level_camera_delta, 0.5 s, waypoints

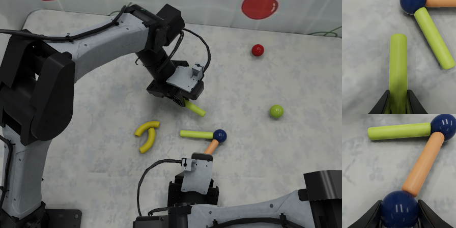R 49 647 133, 9 67 73, 99 -2 -11, 34. L 28 625 319, 48 82 -32, -55 -1 -84, 16. Camera 678, 0 91 41, 100 1 0

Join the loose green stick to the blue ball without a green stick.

R500500500500500500488 L478496436497536497485
